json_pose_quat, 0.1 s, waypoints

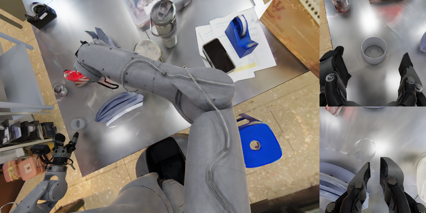R 545 -104 120, 38 18 -91, 43 -90 0, 15. L 380 271 83, 86 -34 -37, -37 -93 0, 84. Camera 197 -310 682, 16 16 -97, -43 -88 -21
{"right": {"position": [0.545, -0.104, 0.120], "rotation": [0.047, -0.953, -0.213, -0.209], "gripper": 0.015}, "left": {"position": [0.380, 0.271, 0.083], "rotation": [0.105, 0.813, -0.157, 0.551], "gripper": 0.084}}

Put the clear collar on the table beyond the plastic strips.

{"right": {"position": [0.543, -0.108, 0.144], "rotation": [0.048, -0.952, -0.215, -0.214], "gripper": 0.016}, "left": {"position": [0.371, 0.274, 0.104], "rotation": [0.107, 0.814, -0.161, 0.548], "gripper": 0.085}}
